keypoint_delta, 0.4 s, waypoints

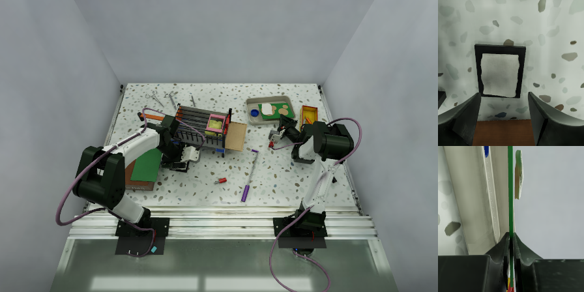R 309 806 619, -56 8 83, 4 -99 13, 4. L -190 817 374, 29 96 -2, -11 1 -99, 57. Camera 860, 0 87 49, 100 0 0

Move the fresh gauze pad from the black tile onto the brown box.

R502494503502491502500500499 L507496506507498502514495492
